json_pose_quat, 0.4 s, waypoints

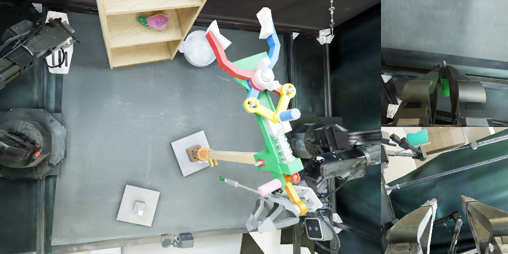R -171 -57 384, -51 84 17, 23 -6 97, 32. L 266 372 63, 16 21 -96, -99 -1 -17, 5. Camera -4 200 850, 6 -26 -96, -1 -97 26
{"right": {"position": [-0.171, -0.057, 0.384], "rotation": [0.268, 0.120, -0.631, -0.718], "gripper": 0.032}, "left": {"position": [0.266, 0.372, 0.063], "rotation": [0.133, -0.710, 0.692, 0.015], "gripper": 0.005}}

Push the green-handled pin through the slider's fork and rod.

{"right": {"position": [-0.181, -0.055, 0.320], "rotation": [0.279, 0.173, -0.651, -0.685], "gripper": 0.033}, "left": {"position": [0.239, 0.310, 0.082], "rotation": [0.182, -0.528, 0.794, -0.239], "gripper": 0.000}}
